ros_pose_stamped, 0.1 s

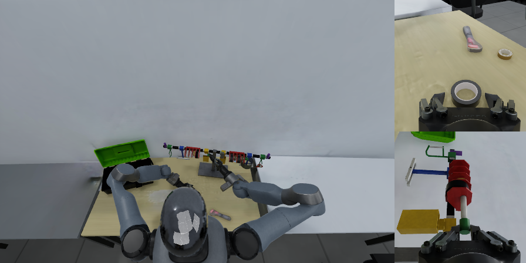R 529 -111 299, 80 59 8, -9 0 100, 18. L 354 7 13, -40 -70 -59, -87 50 -1, 72. Camera -111 -51 1242, 68 2 -74, 0 -100 -3
right_pose: {position: {x: 0.5290, y: -0.1108, z: 0.2994}, orientation: {x: 0.291, y: 0.614, z: 0.645, w: 0.350}}
right_gripper: {position: 0.0179}
left_pose: {position: {x: 0.3540, y: 0.0067, z: 0.0131}, orientation: {x: 0.446, y: -0.774, z: 0.230, w: 0.388}}
left_gripper: {position: 0.0723}

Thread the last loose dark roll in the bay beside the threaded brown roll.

right_pose: {position: {x: 0.5290, y: -0.1110, z: 0.2994}, orientation: {x: 0.291, y: 0.614, z: 0.645, w: 0.350}}
right_gripper: {position: 0.0000}
left_pose: {position: {x: 0.3514, y: 0.0052, z: 0.0122}, orientation: {x: 0.446, y: -0.771, z: 0.229, w: 0.392}}
left_gripper: {position: 0.0314}
